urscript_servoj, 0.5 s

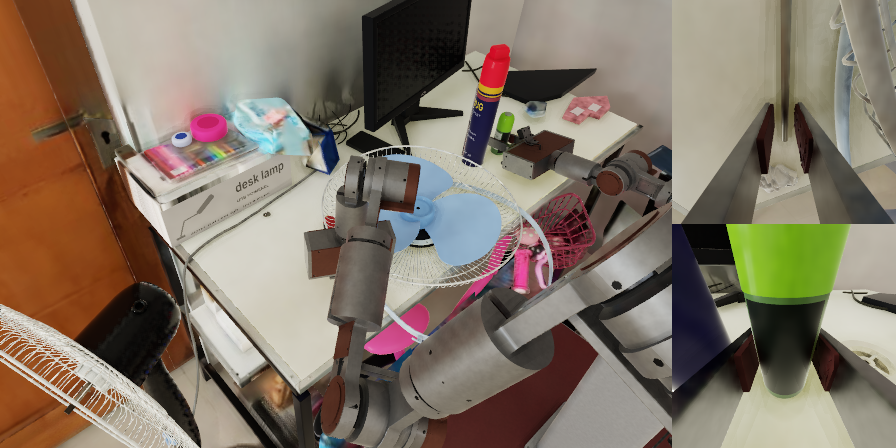R joints 89 -100 -85 -85 -12 6 2, 550 -273 34, 98 -7 -21, -7 -100 -1, 35. L joints -111 -75 136 -108 -24 105 -22, 463 310 15, 8 -4 -100, -49 -87 -1, 16. Camera 4 729 816, 53 -46 -71, -65 -76 0
servoj([1.5581, -1.7463, -1.4910, -1.4892, -0.2010, 0.0997, 0.0337]) # right
rq_move(150) # right
servoj([-1.9317, -1.3047, 2.3708, -1.8769, -0.4266, 1.8402, -0.3866]) # left
rq_move(206) # left

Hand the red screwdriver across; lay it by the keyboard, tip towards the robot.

rq_move(254) # right
servoj([-1.9299, -1.3047, 2.3713, -1.8732, -0.4247, 1.8356, -0.3866]) # left
rq_move(214) # left
